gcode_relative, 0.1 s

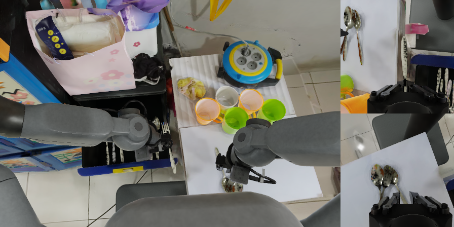R 234 -204 74, -3 5 -100, 31 95 4, 24. L 335 -30 52, 5 -38 -92, -8 92 -38, 8. Camera 102 -17 976, 36 -2 -93, -6 -100 0

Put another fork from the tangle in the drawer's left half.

T1 G91 G1 X-0.6 Y-4.0 Z-0.4 A0.1 B0.5 C-1.1 S24.1
T2 G91 G1 X4.0 Y3.4 Z-1.4 A0.4 B0.0 C0.2 S0.0
